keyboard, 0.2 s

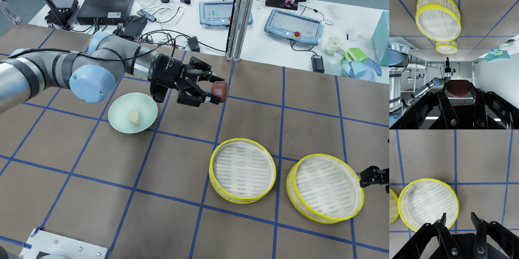R 537 661 188, 0 100 0, 97 0 -22, 70. L 65 459 380, 94 26 -22, 23 1 97, 60. Camera 785, 0 87 50, 100 -1 0

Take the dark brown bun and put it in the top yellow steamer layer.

R> a37 r4 w26 i3 q1 j6 x1
